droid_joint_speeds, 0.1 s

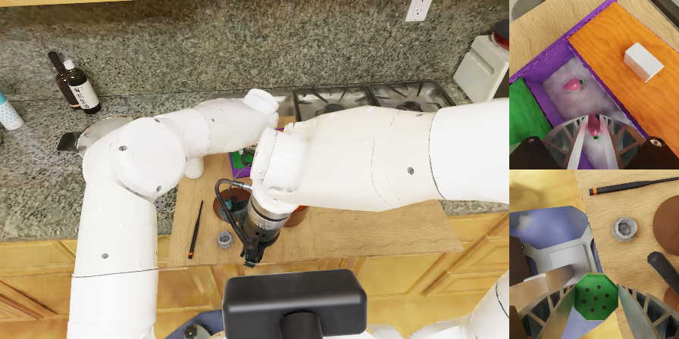R joints 75 -81 -48 -122 131 35 22, 274 35 126, 7 23 -97, 96 -27 1, 43. L joints -25 -91 52 -63 -146 40 15, 623 2 35, 43 -8 -90, -48 -86 -15, 13. Camera -21 27 722, 65 -1 -76, -4 -100 -3

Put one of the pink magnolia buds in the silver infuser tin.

[0.00, 0.00, 0.00, 0.00, 0.00, 0.00, 0.00, 1.00, -0.36, 0.08, -0.08, -0.08, -0.09, 0.29, -0.03, 0.87]
